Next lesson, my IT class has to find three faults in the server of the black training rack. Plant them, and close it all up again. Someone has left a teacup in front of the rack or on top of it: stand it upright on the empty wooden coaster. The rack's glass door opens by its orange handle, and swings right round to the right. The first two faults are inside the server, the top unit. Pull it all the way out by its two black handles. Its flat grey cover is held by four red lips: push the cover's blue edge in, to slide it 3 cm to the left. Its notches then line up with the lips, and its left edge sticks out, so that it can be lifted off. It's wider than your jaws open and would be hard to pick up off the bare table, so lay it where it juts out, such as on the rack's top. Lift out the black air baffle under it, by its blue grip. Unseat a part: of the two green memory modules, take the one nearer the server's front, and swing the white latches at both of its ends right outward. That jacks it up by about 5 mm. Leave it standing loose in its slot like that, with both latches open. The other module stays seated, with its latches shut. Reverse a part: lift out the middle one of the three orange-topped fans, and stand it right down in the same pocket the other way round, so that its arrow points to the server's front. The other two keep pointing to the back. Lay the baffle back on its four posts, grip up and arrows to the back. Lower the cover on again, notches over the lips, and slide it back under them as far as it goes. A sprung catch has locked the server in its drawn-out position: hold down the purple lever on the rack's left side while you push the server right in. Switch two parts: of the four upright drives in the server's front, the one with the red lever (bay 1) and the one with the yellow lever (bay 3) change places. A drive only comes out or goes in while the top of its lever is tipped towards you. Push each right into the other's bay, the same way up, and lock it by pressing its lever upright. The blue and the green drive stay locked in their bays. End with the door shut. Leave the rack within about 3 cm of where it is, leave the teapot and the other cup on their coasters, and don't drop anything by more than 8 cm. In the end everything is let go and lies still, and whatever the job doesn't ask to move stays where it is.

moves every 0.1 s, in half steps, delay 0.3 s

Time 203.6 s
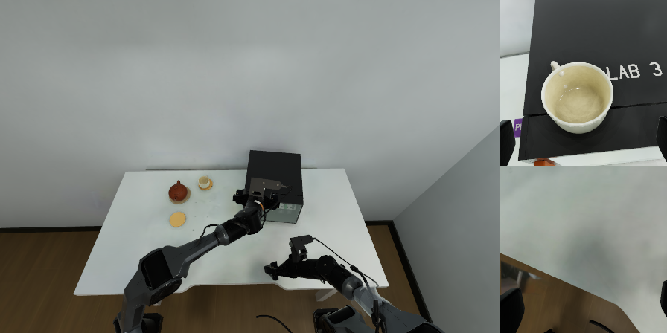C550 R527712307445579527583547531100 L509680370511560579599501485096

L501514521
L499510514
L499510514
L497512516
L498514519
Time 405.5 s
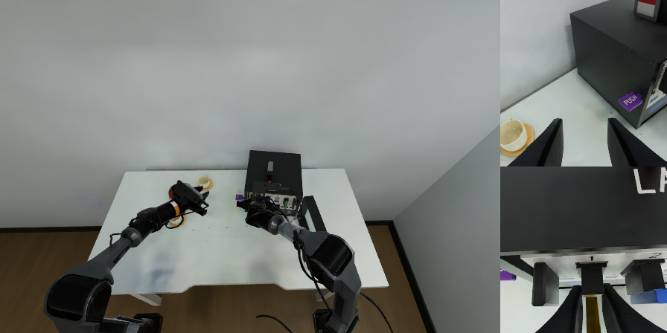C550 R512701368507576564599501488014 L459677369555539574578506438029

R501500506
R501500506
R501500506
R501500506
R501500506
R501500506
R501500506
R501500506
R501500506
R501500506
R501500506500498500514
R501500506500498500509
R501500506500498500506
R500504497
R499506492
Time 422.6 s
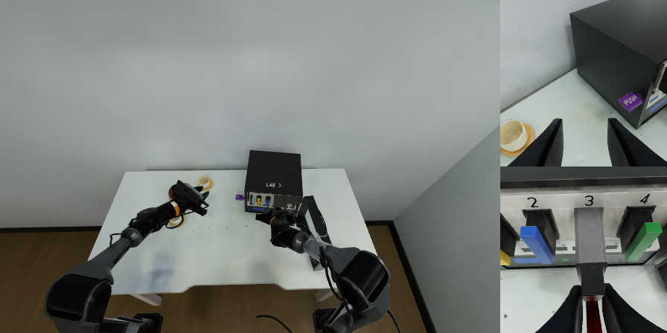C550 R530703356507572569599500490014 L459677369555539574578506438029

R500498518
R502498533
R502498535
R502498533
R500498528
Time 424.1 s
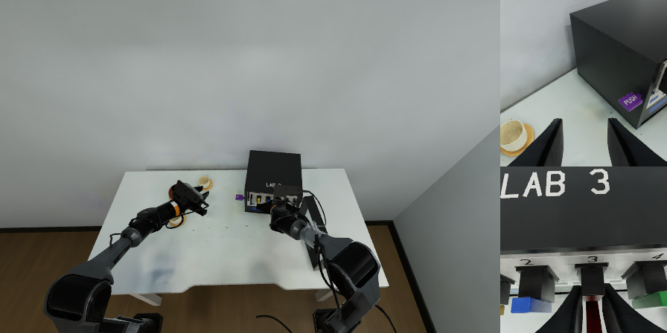C550 R531702367508573568599501488014 L459677369555539574578506438029

R501500508
R501500508
R501500508
R501500508
R501500508
R501500508
R501500508
R501500508
R501500508
R501500508
R501500508500498500514
R500500510500498500509
R501498508500498500506
R501504498
R499508494
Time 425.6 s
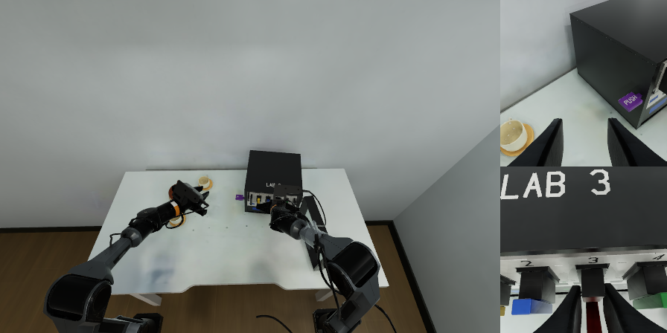C550 R531702368507573568599501489023 L459677369555539574578506438029

R499508494
R497508472
R496510448494502501500
R497510428492502501500
R496510419492502501500
R499510416493504499500
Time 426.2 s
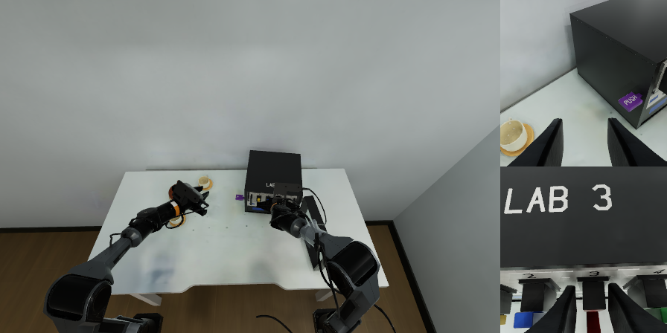C550 R531702367507573568599501490023 L459677369555539574578506438029

R501512416493504499500
R504510438493506499500
R508508462494504498500
R511508478496504499477
R510508482497504497477
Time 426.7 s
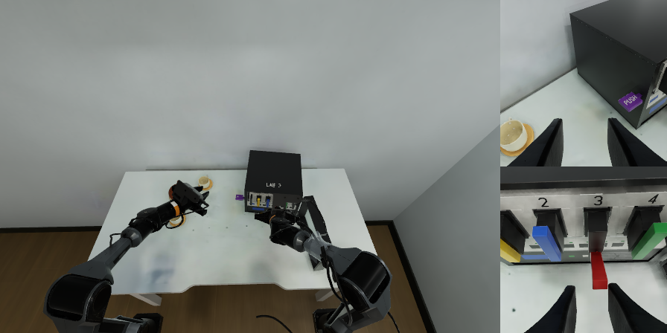C550 R528702354505575566600501491023 L459677369555539574578506438029

R510510482497504497491
R508510484
R508510484
R508510484
R510504498
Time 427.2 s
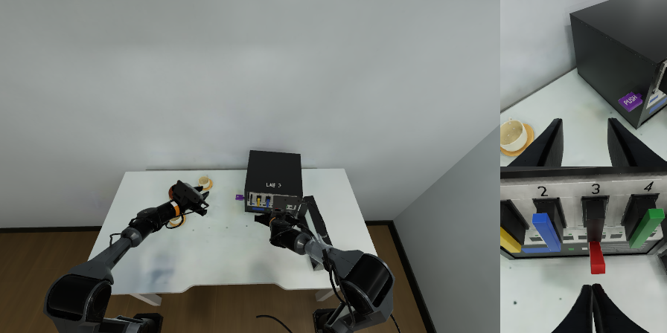C550 R528702353505575566599502490000 L459677369555539574578506438029

R510498513
R511492527
R511490537
R511494534
R509494533
R506496528
R505498525
R503502515
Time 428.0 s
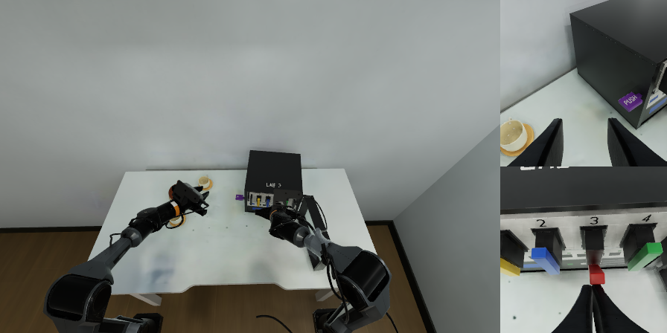C550 R529699360506575565599501489000 L459677369555539574578506438029

R502504507
R502490488
R500478469
R479464460
R461460453
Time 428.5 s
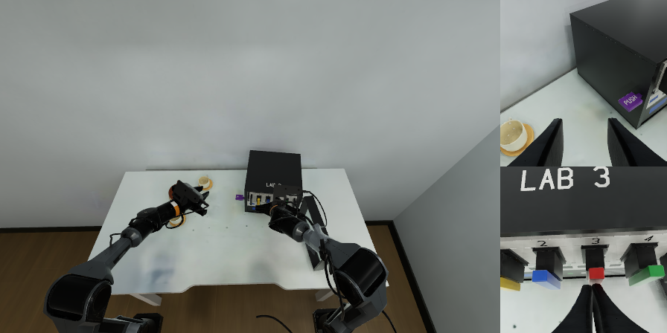C550 R529698362507576565599501489000 L459677369555539574578506438029

R462472464
R473480476
R484488485
R486490486
R484490487
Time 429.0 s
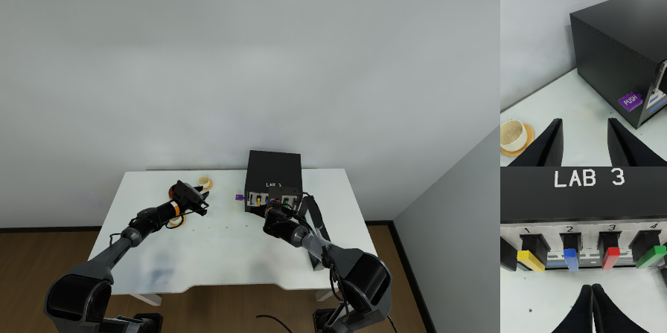C550 R524692356507576565599500490000 L459677369555539574578506438029

R486494489
R492498491
R496502492
R498504493
R498506493
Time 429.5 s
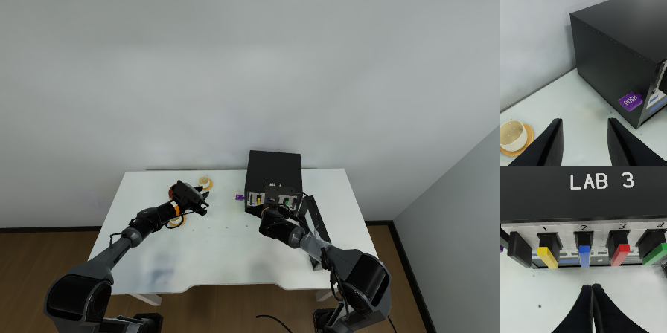C550 R521689355507575566599500490000 L459677369555539574578506438029

R498506493
R498506493
R499506494
R499506494
R499504494
R499504494
R499504494
R499504494
R499504494
R500504497
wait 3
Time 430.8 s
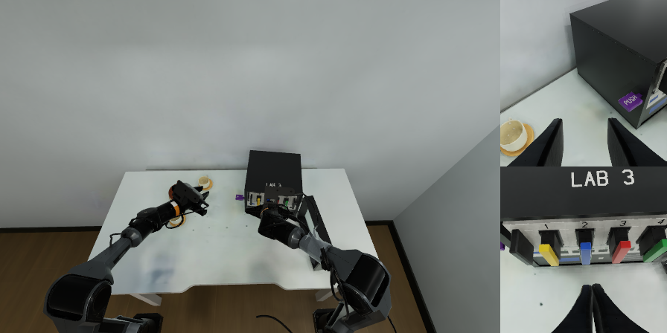C550 R521689354507576565599501489000 L459677369555539574578506438029

hold
R527492486494496501500
R550480474487494500500
R570472464484492500500
R557476471487494500500
R562482468487494497500
R570484464484492497500
R581482460483492499500
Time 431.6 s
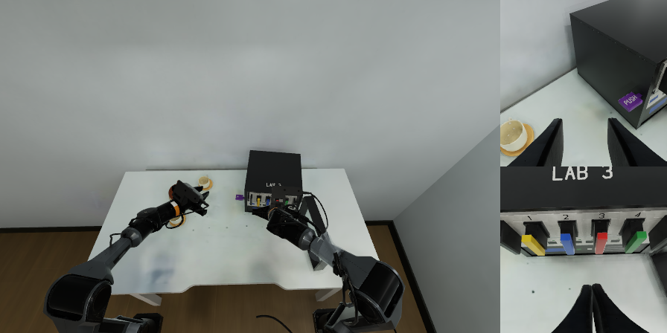C550 R528686350504580560600501491000 L459677369555539574578506438029

R562486468486494499500
R562490465486492499500
R569492463486492499500
R579492456483492499500
R559494466486494499500
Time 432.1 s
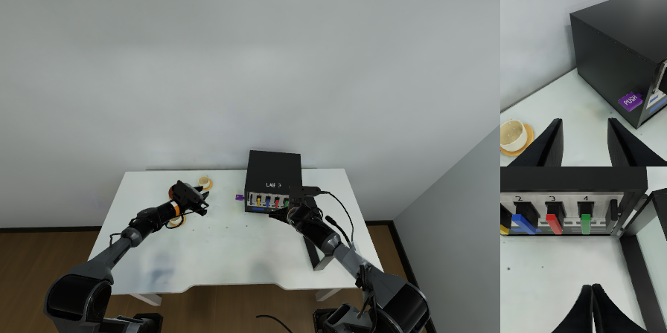C550 R541682343503586551600500494000 L459677369555539574578506438029

R559498466486492499500
R567502462486492499500
R579502456483490499500
R557502464487492500500
R556506466487492500500
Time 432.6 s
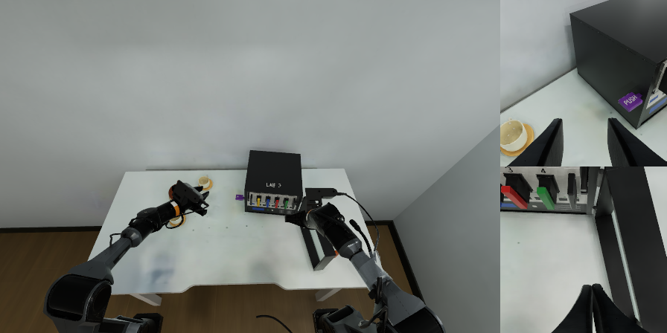C550 R555681336502591541600499497000 L459677369555539574578506438029

R563510464487492500500
R577514457483490499500
R555510465487492500500
R549514468489492501500
R547518471490492500500
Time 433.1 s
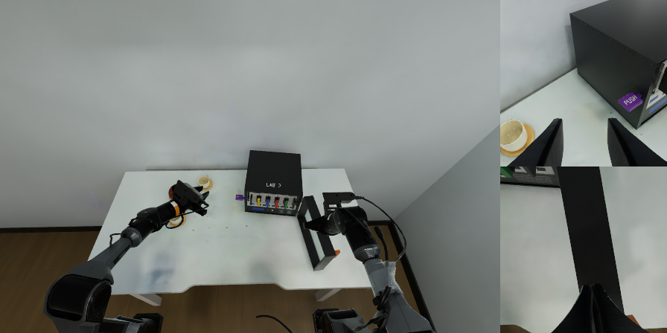C550 R569682329500595530600499501000 L459677369555539574578506438029

R546520473490492500500
R529526480494494501500
R514532489
R507534495
R506528502
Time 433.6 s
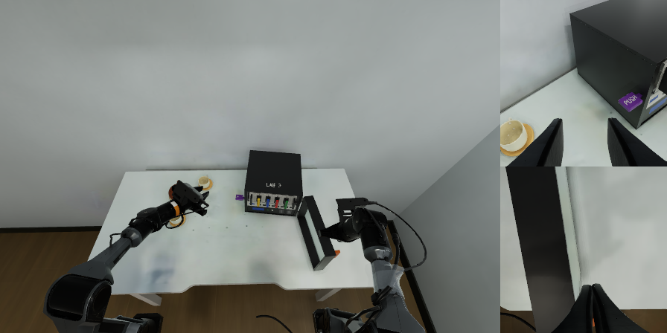C550 R579685323500597523600499505000 L459677369555539574578506438029

R508524506
R506522508
R506516508
R505518507
R505518507
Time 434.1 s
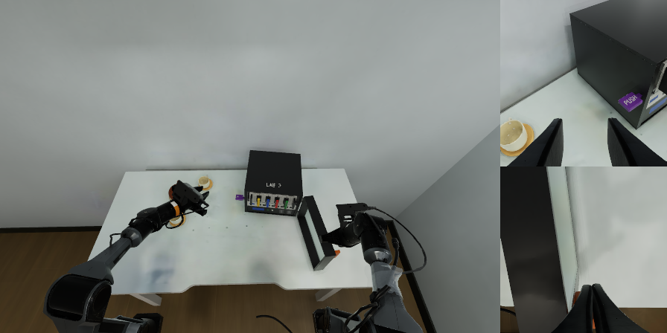C550 R579691321499598521600500506000 L459677369555539574578506438029

R505516507
R505512507
R503508505
R505506504
R505504504
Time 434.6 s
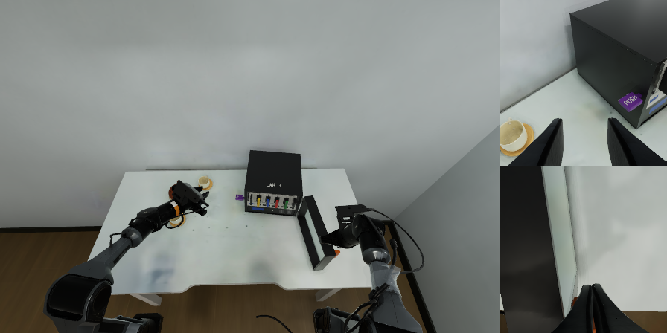C550 R579693322499598521600500506000 L459677369555539574578506438029

R503504505
R503502505
R503502505
R503504505
R503504505
R503502505
R503502505
R503504505
R503504505
R482502500
R457502496
R434502490507500501500
R425500485510500500500
R435500488510500500500
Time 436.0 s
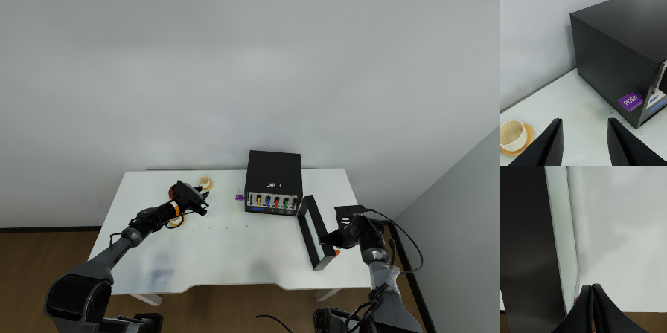C550 R576694321498598520600501507000 L459677369555539574578506438029

R434500493511502499500
R427500497513500500500
R429500499513500500500
R425498506513500503500
R420498512513500503500
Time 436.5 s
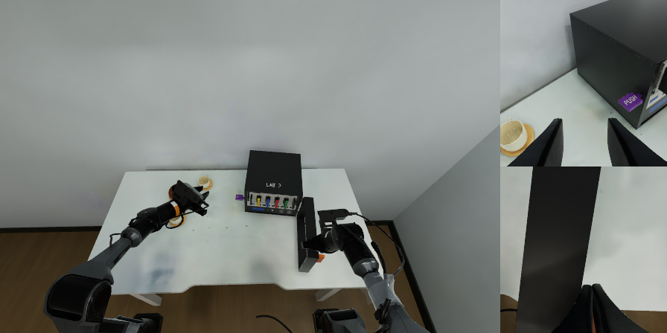C550 R561694318498597524600500509000 L459677369555539574578506438029

R424498518513500503500
R420496528515500504500
R418494537515498504500
R420494538515498504500
R421492546516498505500
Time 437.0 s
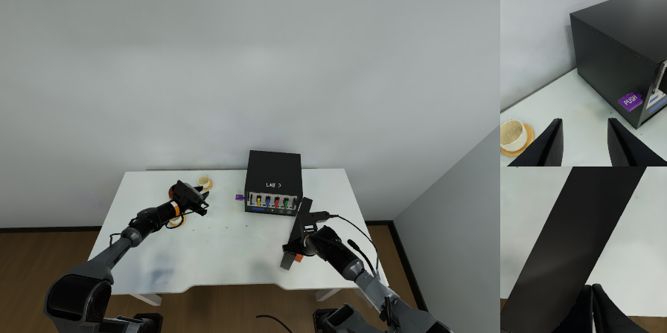C550 R546694318498596529600499509000 L459677369555539574578506438029

R419492552516498505500
R423492553516496505500
R425490560516496505500
R426490566516496505500
R431490565513496506500
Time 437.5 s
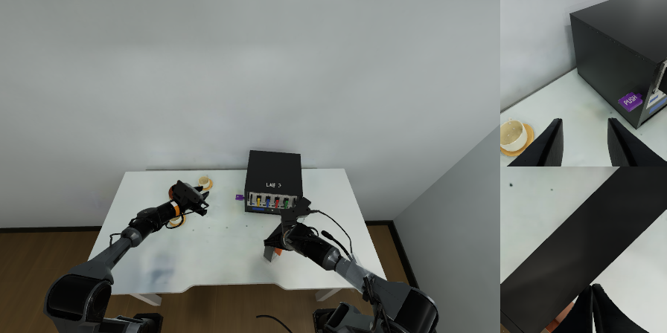C550 R531695325498594535600498510000 L459677369555539574578506438029

R435490571515494507500
R437488578516494505500
R442488574516494505500
R447488581516494505500
R454488581515494507500
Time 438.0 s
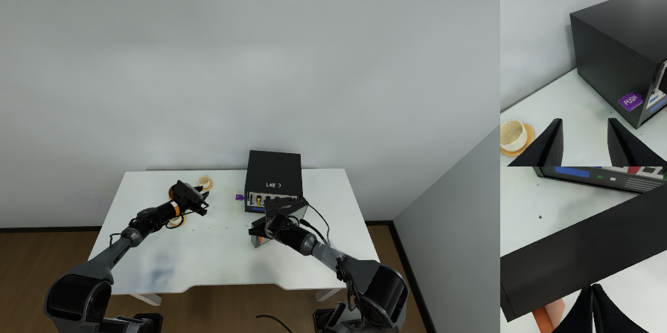C550 R519695337497592540599498511000 L459677369555539574578506438029

R461488576513496506500
R473486571512496504500
R481488562513496503500
R486488555512494502500
R488488547510494503500
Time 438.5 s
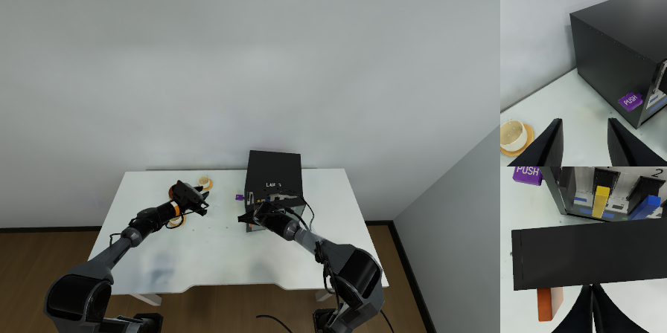C550 R510695350495589545599500512000 L459677369555539574578506438029

R491488536509496502500
R493488533507496504500
R495488532507496504500
R496490533507496504500
R496490533507498504500
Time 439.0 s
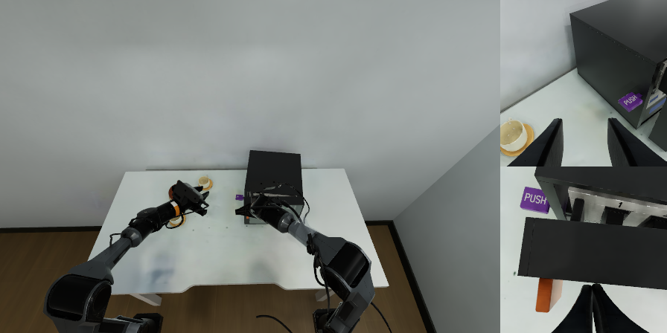C550 R508695356494588547599499513000 L459677369555539574578506438029

R498490532507498504500
R499490527507498504500
R498490524507498504500
R499490520506498502500
R499490520506498502500
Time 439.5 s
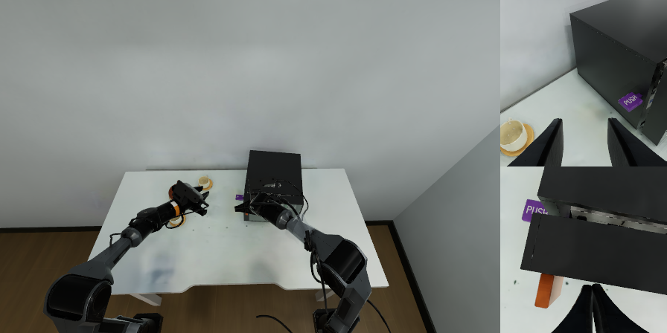C550 R508695359494588548599499514000 L459677369555539574578506438029

R499490517506498502500
R500490516506498502500
R500490516506498502500
R500490516506498502500
R500490516506498502500
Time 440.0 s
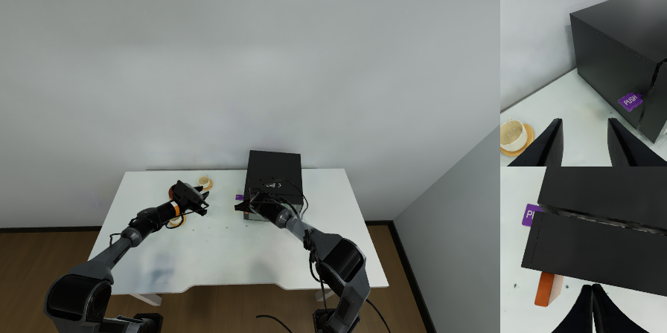C550 R508695360494588548599499514000 L459677369555539574578506438029

R500490516506498502500
R500490516506498502500
R500490513
R500492510
R501492508
R499494507
R499494507
R501492508
R501494508
R499494507
R499494507
R499494507
R501494508
R501478486503498503514
R502462463503498503506
R510454444503498503520
R515462435500500500517
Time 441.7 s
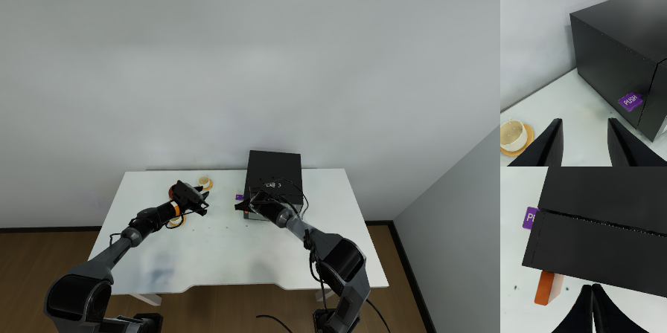C550 R508694360493587549599500514003 L459677369555539574578506438029

R514482442497502497511
R517492447494502495523
R518494450494502495522
R518494453495502496511
R514496457
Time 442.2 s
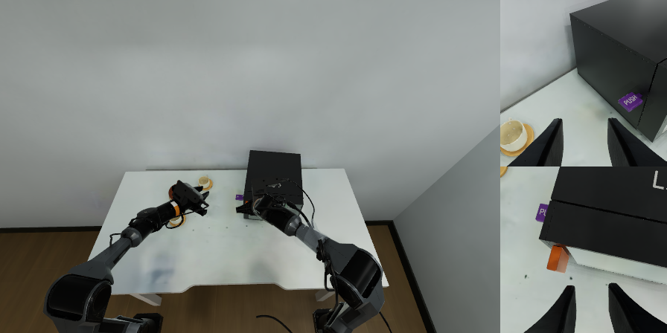C550 R509685353490585552599502515035 L459677369555539574578506438029

R512500466
R511502470495502496514
R511502470495502496514
R512500469495502496507
R514500467495500496500
